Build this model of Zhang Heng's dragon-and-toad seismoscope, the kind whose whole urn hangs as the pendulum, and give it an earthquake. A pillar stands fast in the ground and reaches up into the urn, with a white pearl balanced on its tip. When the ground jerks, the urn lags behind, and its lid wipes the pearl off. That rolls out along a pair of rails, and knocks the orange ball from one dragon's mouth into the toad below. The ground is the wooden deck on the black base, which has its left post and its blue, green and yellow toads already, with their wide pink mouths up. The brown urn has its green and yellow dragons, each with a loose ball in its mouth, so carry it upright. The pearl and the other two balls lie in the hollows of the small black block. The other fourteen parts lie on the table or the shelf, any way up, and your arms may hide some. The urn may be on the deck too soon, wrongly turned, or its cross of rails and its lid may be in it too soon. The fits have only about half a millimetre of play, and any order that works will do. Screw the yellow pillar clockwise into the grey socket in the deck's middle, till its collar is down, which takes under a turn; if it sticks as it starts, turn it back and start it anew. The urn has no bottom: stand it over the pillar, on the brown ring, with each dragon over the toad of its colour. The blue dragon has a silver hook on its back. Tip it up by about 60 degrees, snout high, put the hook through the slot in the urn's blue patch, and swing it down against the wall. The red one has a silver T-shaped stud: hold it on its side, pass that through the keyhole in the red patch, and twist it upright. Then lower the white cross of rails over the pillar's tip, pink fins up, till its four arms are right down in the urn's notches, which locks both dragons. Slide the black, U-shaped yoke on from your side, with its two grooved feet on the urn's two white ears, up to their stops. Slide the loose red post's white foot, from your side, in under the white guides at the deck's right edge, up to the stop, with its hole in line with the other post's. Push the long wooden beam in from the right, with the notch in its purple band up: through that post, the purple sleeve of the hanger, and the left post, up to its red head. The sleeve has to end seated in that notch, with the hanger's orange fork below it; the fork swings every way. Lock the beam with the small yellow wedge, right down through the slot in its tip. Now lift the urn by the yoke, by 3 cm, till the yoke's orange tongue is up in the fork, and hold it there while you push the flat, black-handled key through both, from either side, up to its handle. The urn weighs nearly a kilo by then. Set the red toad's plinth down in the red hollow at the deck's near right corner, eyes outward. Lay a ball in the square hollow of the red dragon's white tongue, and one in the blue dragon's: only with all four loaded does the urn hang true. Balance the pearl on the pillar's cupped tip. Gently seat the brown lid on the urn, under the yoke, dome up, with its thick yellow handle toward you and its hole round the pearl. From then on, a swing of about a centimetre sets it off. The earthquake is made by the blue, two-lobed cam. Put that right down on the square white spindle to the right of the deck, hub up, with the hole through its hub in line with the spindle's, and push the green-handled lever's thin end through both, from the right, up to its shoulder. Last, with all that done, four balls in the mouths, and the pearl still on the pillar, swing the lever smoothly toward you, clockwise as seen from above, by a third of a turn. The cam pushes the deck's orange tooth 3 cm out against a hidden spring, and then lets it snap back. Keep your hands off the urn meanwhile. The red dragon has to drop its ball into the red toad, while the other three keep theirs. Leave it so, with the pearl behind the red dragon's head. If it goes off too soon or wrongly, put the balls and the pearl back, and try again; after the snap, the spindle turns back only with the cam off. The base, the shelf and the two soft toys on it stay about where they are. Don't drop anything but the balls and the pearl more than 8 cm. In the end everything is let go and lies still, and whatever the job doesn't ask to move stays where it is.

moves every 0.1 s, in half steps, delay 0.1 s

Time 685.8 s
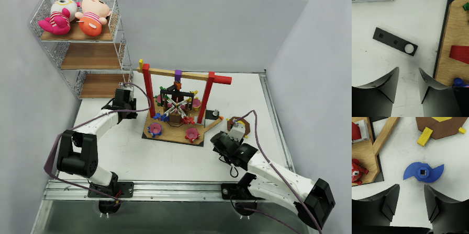C559 R566719342518571568594508468048 L448719387501577563600499498038

R536516483492508483500
R532516484494506486500
R523512486494504490500
R513506491498502493500
R505502497
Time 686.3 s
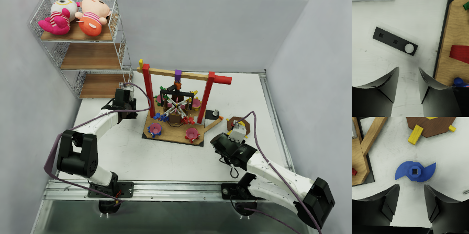C559 R571721339525572565593500464048 L448719386501578563600500498038

hold
hold
hold
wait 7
R496502505
R495504509501500502500
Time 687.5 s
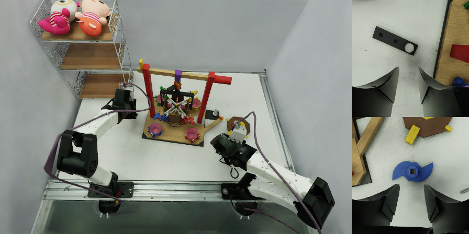C559 R571721339526571565593500464048 L447719386501578563600500498038

R498516516503502503500
R500526523
R506538529
R509540534501502502500
R507536533
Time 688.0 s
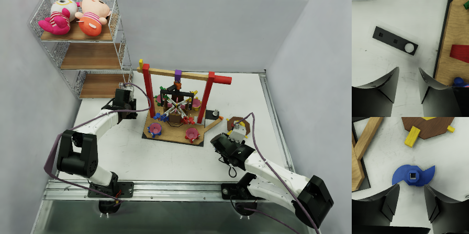C559 R573726342528570565592499461048 L447719386501578563600500498038

R502530530499498504500
R496516522500496506500
R493508517500496506500
R491504510498494506500
R493504504499494504500
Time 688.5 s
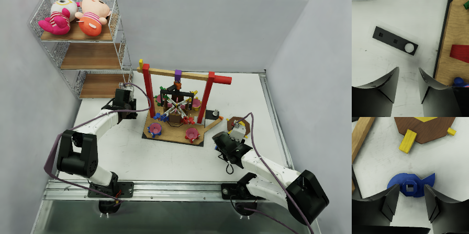C559 R575730346530570565591499459048 L447719386501578563600500498038

R493504502497496503500
R494504500
R494504500
R494502500
R496502501
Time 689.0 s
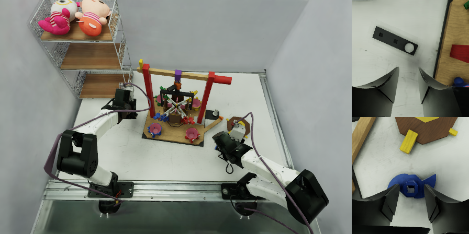C559 R574731346529571565592499460048 L447719386501578563600500498038

hold
R498500501499498502460
R498498501500498500460
R498498499500500500462
R500498500500500500474
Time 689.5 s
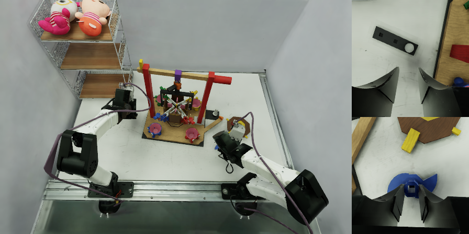C559 R574731346527572564592500461026 L447719386501578563600500498038

R500498500500500500474
R500498500500500500474
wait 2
R501496498
R501496496
R502484499498500499490
R502472499497500497490
R502450509
R500428521
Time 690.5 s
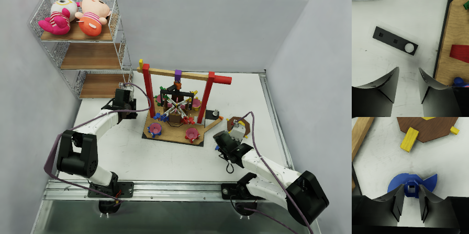C559 R574729346528573563592498461026 L447719386501578563600500498038

R502416530
R504412530500498500490
R504430524500498500490
R504448516
R503472505
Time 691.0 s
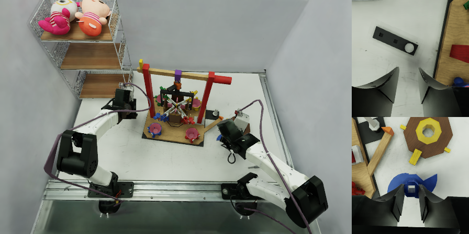C559 R574714352527571565592502461026 L447719386501578563600500498038

R502486501
R502494501
R499496502
R499494504
R499494504
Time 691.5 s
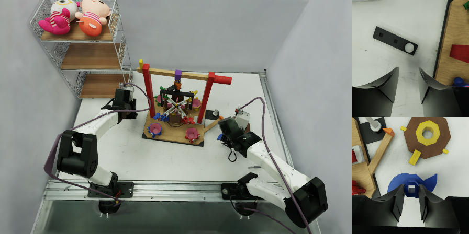C559 R574713352527572564592500461026 L447719386501578563600500498038

R499492504
R499494504
R501496502
hold
hold
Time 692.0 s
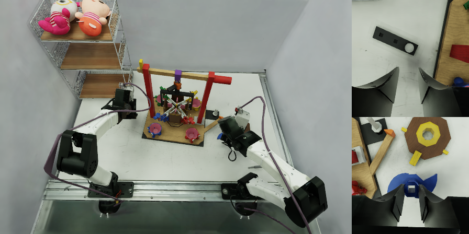C559 R574712352527572564592500461026 L447719386501578563600500498038

hold
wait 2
R492500506498492501490
R484502512493484502490
R473500538488464505490
R461498564484446506490
